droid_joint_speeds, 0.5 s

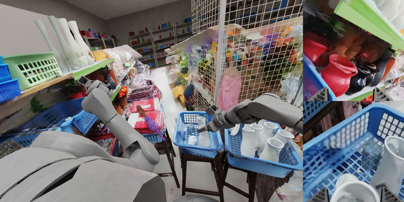R joints -25 -30 -54 -93 50 -58 3, 488 44 880, 43 49 -76, 75 -66 0, 70. L joints 39 -7 -45 -139 -18 66 36, 356 704 1262, 55 81 -18, 75 -40 52, 59. Base. Head 25 30. Camera -131 42 1454, 78 42 -46, 37 -91 -21

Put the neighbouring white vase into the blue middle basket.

[-0.01, 0.09, -0.09, 0.21, -0.08, 0.12, 0.04, 0.51, 0.00, 0.00, 0.00, 0.00, 0.00, 0.00, 0.00, 0.50, 0.000, 0.000, 0.000, 0.00, 0.00]
